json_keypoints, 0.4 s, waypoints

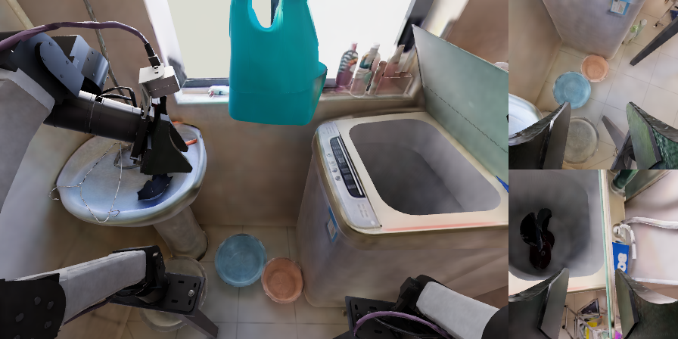R 251 -394 839, 85 -19 -50, 5 -90 43, 51. L 173 186 762, 36 -75 -56, -89 -46 4, 60. Camera -107 5 1034, 68 11 -73, 13 -99 -3
{"right": {"points": [148.9, -371.9, 898.7, 248.8, -362.4, 824.1, 252.6, -426.1, 854.4]}, "left": {"points": [129.3, 276.1, 828.6, 137.4, 168.1, 763.1, 208.6, 204.9, 760.3]}}

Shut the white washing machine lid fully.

{"right": {"points": [146.6, -309.6, 862.8, 230.6, -317.6, 770.6, 236.0, -377.2, 807.4]}, "left": {"points": [129.6, 276.1, 828.4, 137.4, 168.0, 763.1, 208.8, 204.8, 760.2]}}
